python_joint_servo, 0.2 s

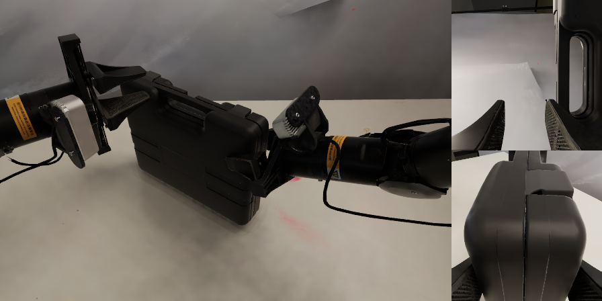R joints 18 106 -45 -55 -45 33, 368 -35 161, 51 79 -35, 83 -56 -5, 57. L joints -1 99 -47 63 -62 49, 395 115 260, 59 -81 -5, -4 3 -100, 31. Camera 12 -11 492, 73 1 -68, 0 -100 -2
right.servo_j([0.315, 1.843, -0.794, -0.963, -0.784, 0.567])
right.gripper.move(0.057)
left.servo_j([-0.013, 1.719, -0.822, 1.101, -1.082, 0.860])
left.gripper.move(0.031)

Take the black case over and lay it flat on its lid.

right.servo_j([0.295, 1.825, -0.779, -0.953, -0.829, 0.319])
right.gripper.move(0.016)
left.servo_j([0.101, 1.462, -0.560, 1.051, -0.949, 0.891])
left.gripper.move(0.030)
